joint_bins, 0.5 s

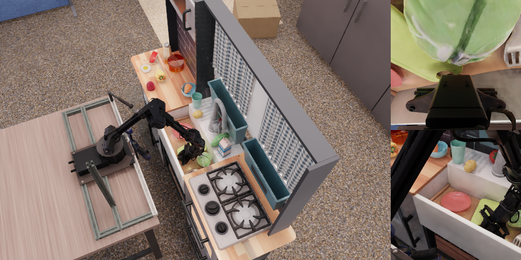R joints -22 44 12 7 66 4, 254 -82 -59, -45 30 -84, -52 -86 -3, 7. Camera 27 -741 1214, 22 50 -84, 91 -42 -1

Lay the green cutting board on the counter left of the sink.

140 69 131 106 180 103 0
